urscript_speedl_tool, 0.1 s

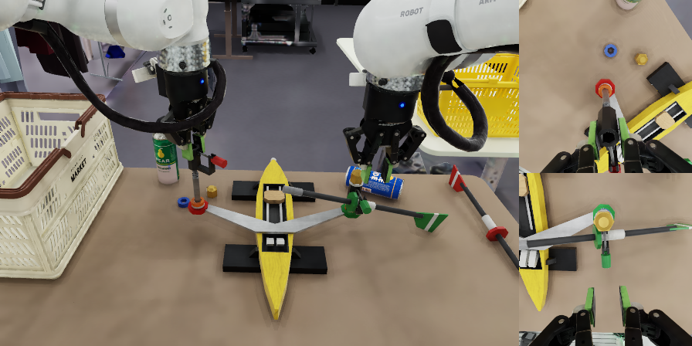R 211 390 579, 0 100 -1, 100 0 8, 33. L -124 395 665, 0 100 0, 60 0 80, 26. Camera 585, 1 56 83, 100 -2 0

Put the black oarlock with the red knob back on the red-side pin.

speedl(in_tool([0.000, 0.000, 0.000, 0.00, 0.00, 0.00]), a=5) # right
rq_move(161) # right
speedl(in_tool([-0.002, -0.003, 0.030, 0.03, 0.05, 0.01]), a=5) # left
rq_move(255) # left
